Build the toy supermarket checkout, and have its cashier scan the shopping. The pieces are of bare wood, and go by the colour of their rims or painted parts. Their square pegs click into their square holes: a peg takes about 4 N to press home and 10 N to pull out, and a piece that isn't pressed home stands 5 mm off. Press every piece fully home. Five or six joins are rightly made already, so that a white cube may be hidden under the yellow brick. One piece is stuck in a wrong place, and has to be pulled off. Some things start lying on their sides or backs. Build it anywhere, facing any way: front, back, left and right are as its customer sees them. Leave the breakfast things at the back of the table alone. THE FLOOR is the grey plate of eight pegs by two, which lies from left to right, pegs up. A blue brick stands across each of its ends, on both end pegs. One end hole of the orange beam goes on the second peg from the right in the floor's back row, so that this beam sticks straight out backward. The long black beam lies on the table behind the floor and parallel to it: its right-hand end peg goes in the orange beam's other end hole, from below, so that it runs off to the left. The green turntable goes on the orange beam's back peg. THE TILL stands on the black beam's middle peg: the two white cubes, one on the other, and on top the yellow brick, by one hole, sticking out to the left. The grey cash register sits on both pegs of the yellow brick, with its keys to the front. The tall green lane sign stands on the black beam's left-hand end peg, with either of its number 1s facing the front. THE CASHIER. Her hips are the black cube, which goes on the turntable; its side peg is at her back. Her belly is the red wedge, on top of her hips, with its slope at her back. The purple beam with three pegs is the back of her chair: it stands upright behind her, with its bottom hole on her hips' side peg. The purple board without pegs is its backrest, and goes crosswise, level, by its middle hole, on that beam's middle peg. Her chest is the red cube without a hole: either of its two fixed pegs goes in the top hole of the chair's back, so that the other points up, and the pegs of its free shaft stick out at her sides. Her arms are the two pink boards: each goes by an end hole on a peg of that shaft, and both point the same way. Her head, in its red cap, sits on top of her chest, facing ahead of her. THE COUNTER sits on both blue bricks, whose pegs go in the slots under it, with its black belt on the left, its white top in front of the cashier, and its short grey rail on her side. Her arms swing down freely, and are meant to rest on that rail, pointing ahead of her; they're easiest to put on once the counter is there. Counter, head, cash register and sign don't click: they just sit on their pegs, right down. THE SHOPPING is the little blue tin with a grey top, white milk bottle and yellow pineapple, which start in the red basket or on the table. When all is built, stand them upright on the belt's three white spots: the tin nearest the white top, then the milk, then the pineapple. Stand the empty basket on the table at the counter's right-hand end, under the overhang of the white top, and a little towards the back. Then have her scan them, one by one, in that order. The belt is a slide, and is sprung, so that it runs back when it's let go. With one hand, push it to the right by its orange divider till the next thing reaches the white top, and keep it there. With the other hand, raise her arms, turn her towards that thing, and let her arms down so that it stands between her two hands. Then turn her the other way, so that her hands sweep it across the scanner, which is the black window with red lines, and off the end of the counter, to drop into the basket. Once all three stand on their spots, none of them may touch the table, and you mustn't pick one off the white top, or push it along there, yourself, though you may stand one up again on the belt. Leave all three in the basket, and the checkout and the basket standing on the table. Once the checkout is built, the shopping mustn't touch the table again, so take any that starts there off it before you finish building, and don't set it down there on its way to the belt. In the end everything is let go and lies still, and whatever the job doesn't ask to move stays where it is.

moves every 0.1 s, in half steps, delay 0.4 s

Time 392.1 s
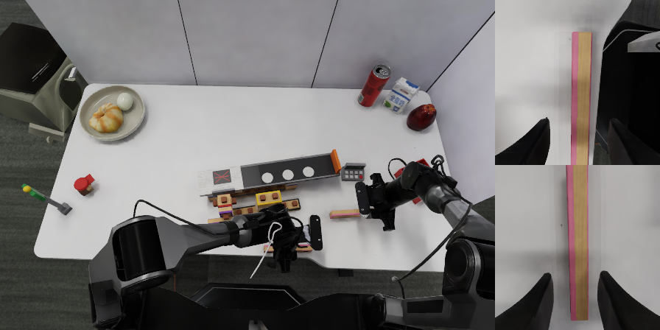C565 R577703310484599499495500600029 L522701286519598500505499400040

hold
hold
hold
hold
L504516500
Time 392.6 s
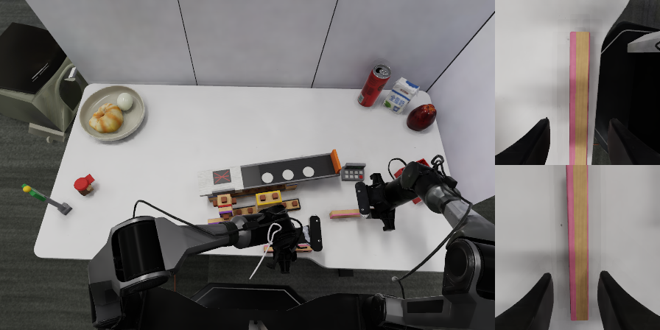C565 R577703310484599499495500600029 L522701286519598500504499400040

L508530500498502502500
L510538501
L506534500
L508528502
L508522502
L508524500
